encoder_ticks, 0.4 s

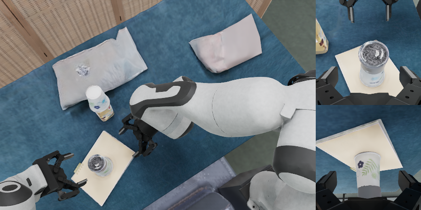R joints 11 13 18 -141 88 144 -5, 398 83 106, -1 72 -69, -100 1 2, 85. L joints 49 1 -28 -143 -46 115 100, 405 257 169, 0 -70 -71, -100 3 -2, 85. Camera 193 91 1124, 25 -16 -95, -54 -84 0
2178,2198,2258,448,3047,3689,1996,85,2606,2056,1735,416,1524,3360,3180,85

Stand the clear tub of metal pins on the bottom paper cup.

2178,2198,2258,448,3047,3689,1996,85,2623,2017,1756,433,1549,3290,3154,85
